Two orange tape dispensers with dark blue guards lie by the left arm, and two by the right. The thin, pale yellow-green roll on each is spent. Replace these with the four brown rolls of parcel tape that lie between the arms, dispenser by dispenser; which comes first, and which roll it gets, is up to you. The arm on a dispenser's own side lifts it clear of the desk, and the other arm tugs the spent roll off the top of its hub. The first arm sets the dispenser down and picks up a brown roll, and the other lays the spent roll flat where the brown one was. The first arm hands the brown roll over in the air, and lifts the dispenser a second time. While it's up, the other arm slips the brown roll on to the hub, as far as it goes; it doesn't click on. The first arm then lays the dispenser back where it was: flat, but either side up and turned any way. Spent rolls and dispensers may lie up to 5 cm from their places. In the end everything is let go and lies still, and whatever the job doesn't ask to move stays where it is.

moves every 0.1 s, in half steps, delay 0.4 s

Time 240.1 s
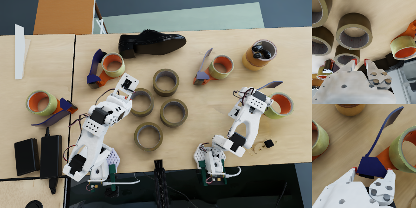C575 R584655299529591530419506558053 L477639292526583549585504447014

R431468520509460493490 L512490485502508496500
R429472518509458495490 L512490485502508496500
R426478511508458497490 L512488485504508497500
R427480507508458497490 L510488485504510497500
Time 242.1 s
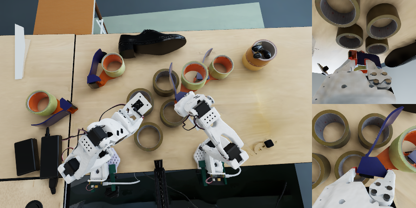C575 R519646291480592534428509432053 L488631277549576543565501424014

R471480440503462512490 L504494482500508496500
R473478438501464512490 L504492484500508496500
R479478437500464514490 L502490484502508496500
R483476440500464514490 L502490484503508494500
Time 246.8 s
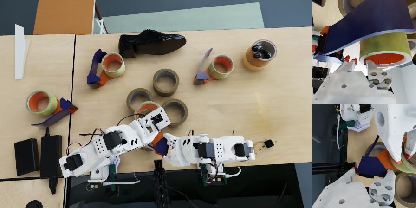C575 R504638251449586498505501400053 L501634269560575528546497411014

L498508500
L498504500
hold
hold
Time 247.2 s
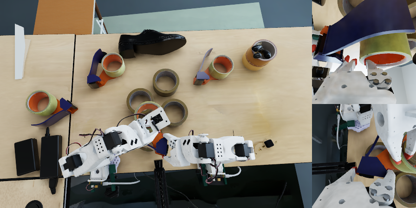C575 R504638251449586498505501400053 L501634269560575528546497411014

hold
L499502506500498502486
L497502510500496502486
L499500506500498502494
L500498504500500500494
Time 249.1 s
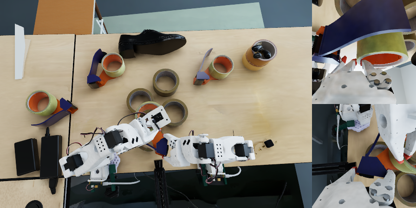C575 R504638251449586498502499400053 L501635270559576529546499411006

R512526499498502480490 L506460503505496478494
R512526499498502480490 L508456501503494476494
R512526499498502480490 L508456501505496478494
R510524499500500482490 L506452501507498479494
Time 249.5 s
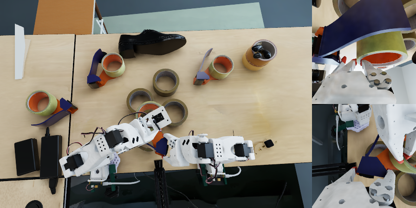C575 R504638251449586498500498400053 L501635270559576529545500410006

R510524499500500482490 L506446501507496477495
R510524499500502480490 L506444499507496475495
R510526499500502480490 L506444499509498475495
R508522499500500484490 L504444498511500473495
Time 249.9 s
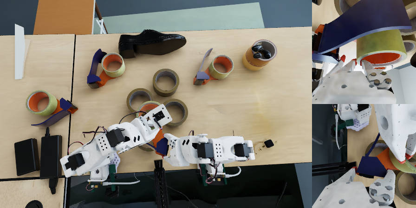C575 R504639251450587498500498400053 L501635271557577529548497412006

R508518499500500486490 L504444498512500471495
R506514499499500488490 L504444498514500471495
R506512501499500490490 L504442498514502471495
R506512499499500490490 L504444498514502471495
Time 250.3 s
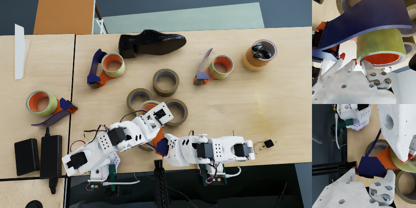C575 R505639251451587498500498400053 L501635271554579528550496414006

R506512499499500490490 L504444498514500469495
R504510498501500492490 L504444498514500469495
R506510499501500492490 L504448498513502473495
R506510499501500492490 L502454498511500477495
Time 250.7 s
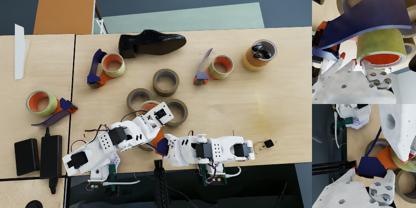C575 R505640251452588498499498400053 L501635271554580527550495414006

R496494500
R490480499500500516490 L502550504489498525495
R494486499499500512490 L500532502492500517495
R496492500499500506490 L498514502497500508495
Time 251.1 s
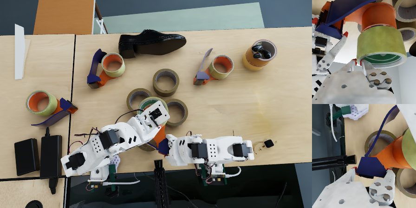C575 R507645251466594499498498400052 L502622271570562535549494413006

R498494500 L498508502
hold
hold
hold
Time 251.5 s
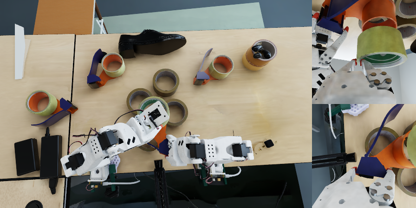C575 R507645251465594499499498400052 L503625271568566533549494413006

hold
R491498523505506505490 L490476513511496491495
R483498544511512507490 L480452528522492485495
R487502559512520503490 L474454531524490487495
R495506562510522497490 L471464525519490492495
R504506565508530497490 L471482521512488499495
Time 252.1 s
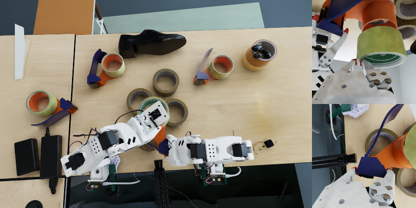C575 R507644251463593499499498400052 L502625271568566533548494413006

R510504568506534497490 L474490519506488501495
R516504568504538497490 L478498517504488502495
R520504569502540496490 L480500518503488504495
R526504566502540496490 L482504518502488504495
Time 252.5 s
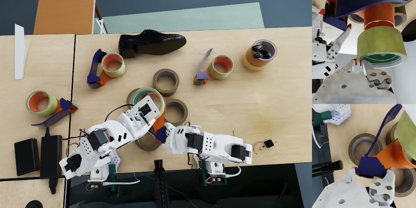C575 R505644262461591510485505401052 L498618276568558545553502415006

R531502560500540498490 L484508516500490504495
R535502557500542498490 L486512516500490504495
R540504555500542498490 L486512516498490504495
R544504552500542498490 L488510517500490504495
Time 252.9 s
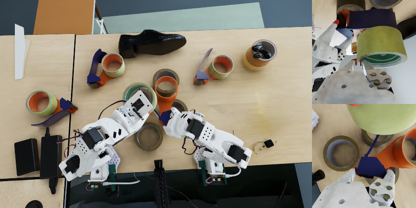C575 R509645278468591525456509411052 L493618280563558552561505421006

R546502550500542498490 L488510517500490502495
R551500546500542500490 L488512517498488502495
R555500545502542500490 L488512517498488502495
R558500539502542500490 L488512517498488500495
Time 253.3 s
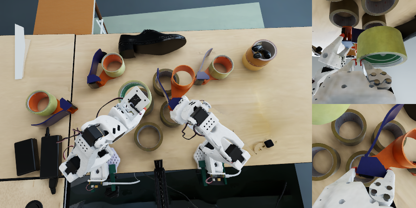C575 R516645287476591533436510424052 L490621282557561555566506425006

R558500535500542500490 L488512517498488500495
R563498532500542500490 L488512515498488500495
R565498530502544500490 L486512514498488500495
R570500525502544500490 L486514516498488502495
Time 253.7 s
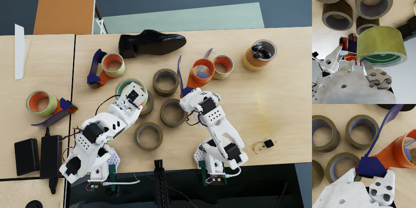C575 R526644297486591540417511445052 L488623285552562558571506430006

R572502521502542500490 L486514516498488502495
R573502515500542500490 L486516514498488502495
R571502511500542502490 L486514514498488500495
R574504505500544502490 L484514514498488500495
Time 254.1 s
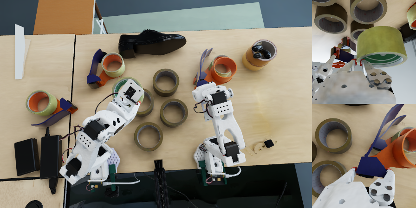C575 R539643303498590544405511472052 L485626288547565560576505435006

R574506503502542502490 L484514516498488500495
R575508497502542502490 L482516514498486500495
R575510493502542502490 L482516514496486500495
R574516487500542504490 L482516514498486500495
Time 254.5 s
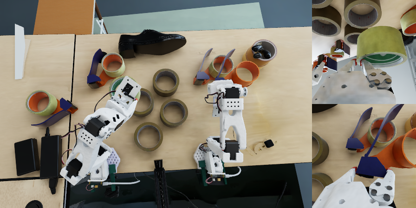C575 R554643305510589544401511501052 L482629290542567562580505441006

R572520485500542504490 L482518514498488500495
R565526482500536504490 L480520512496486502495
R561530481500534504490 L478518511496486500495
R552542484498528504490 L478518511498486500495
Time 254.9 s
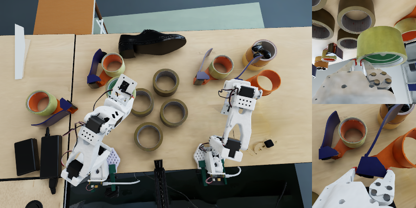C575 R569644305522588543405509530052 L479633293536569563585504448006

R544550485498524504490 L478518511498486500495
R524534489498514504490 L487510506498492500495
R509534493498506502490 L491506505500494500495
R502540498 L489508505500494500495
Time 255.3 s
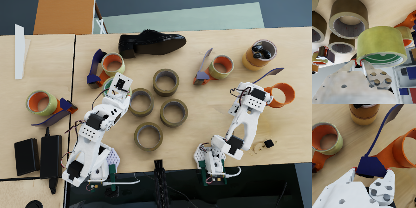C575 R583649302531587538416507554052 L475638295529571564590503456006

R498544496 L487508506500492500495
R500536496498500504490 L491506505500494500495
R500528496 L491504505
R498524496 L491504505500494498495
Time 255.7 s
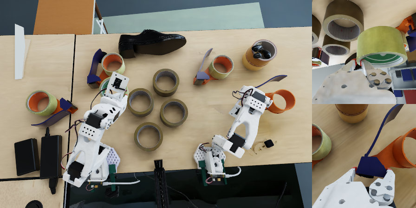C575 R586656301532587536419506558052 L472639296526572565592503460006

R498522496 L491506505500494498495
R500522496 L492506503500494500495
R500520498 L492506503500494500495
R498520496 L491504505500494500495
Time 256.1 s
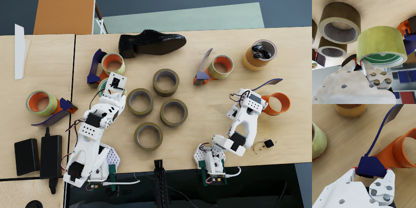C575 R586661301533587536419506558052 L471641297523573565593503463006

R498518496 L491504505
R498514496 L496502503
R498508496
R498508496
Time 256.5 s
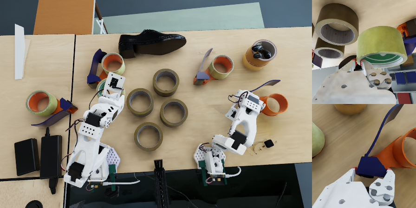C575 R586664301532587536419506558052 L470642297522574564594503466006

R498508496
R498508496
R498508496
R498506496
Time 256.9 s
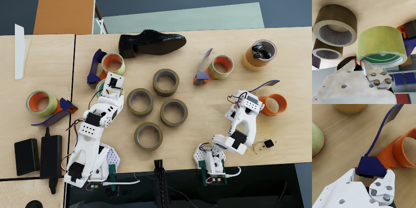C575 R586665301532587537419506558052 L469643297521574564594503467006

R498504498
hold
R494502499498502504517
R488500501497502506517
R489494495496500503515
R491486491
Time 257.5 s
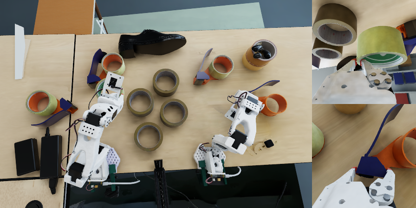C575 R586665301532587537419506558052 L469643297521573565594503467006

R486458482
R477434473
R469436486500494500500
R464446502500486500500
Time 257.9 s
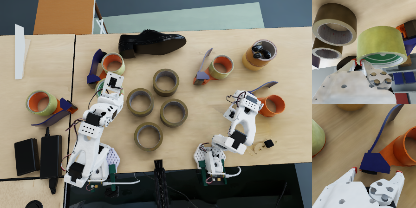C575 R585665301531589535419505559068 L469643297521573565594503467006

R456460515496480502500
R453470524496476503500
R448478534494474503500
R445484538492470503500
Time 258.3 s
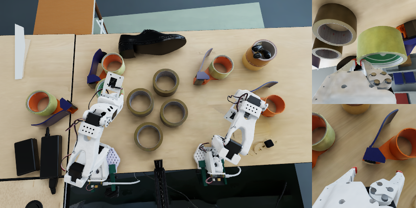C575 R580654298529589535417505556068 L469643297520573565594503467006

R465490524496482502500
R463496522496482502500
R448500528492476503500
R452500526492478501500
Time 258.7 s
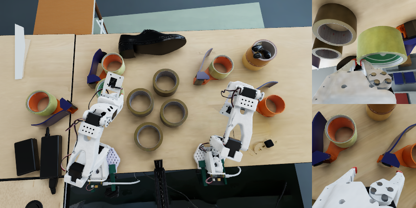C575 R568646306520590539407504537068 L469643297520573565594503467006

R451504522494478501500
R443508525494474501500
R443508523492476501500
R439510519494476501500
